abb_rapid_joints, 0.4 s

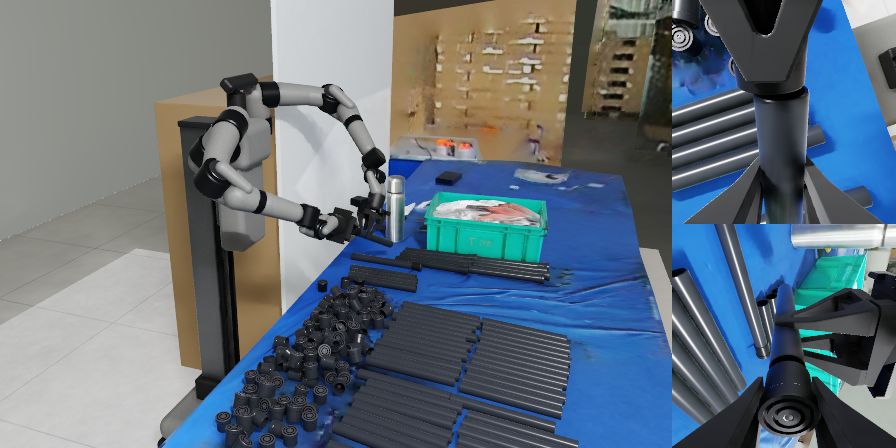R joints -45 62 -70 -116 -46 -19 -1, 378 -14 172, 29 84 -46, 15 43 89, 30. L joints -85 36 -101 -87 37 -1 -48, 396 50 139, -15 -43 -89, -94 33 0, 24. Camera 898 -1663 826, -31 89 -34, 94 33 0
T_ROB_R: MoveAbsJ [-44.9,61.8,-70.4,-116.4,-46.1,-18.9,-1.3], vmax, fine, tool0;
T_ROB_R: g_MoveTo 30.3;
T_ROB_L: MoveAbsJ [-85.4,35.9,-101.4,-86.6,36.7,-0.9,-47.5], vmax, fine, tool0;
T_ROB_L: g_MoveTo 23.5;

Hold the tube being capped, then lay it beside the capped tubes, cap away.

T_ROB_R: MoveAbsJ [-44.3,60.0,-70.3,-115.6,-46.1,-18.7,-2.3], vmax, fine, tool0;
T_ROB_R: g_MoveTo 18.1;
T_ROB_L: MoveAbsJ [-85.3,35.8,-101.3,-86.3,36.4,-1.5,-47.7], vmax, fine, tool0;
T_ROB_L: g_MoveTo 10.3;
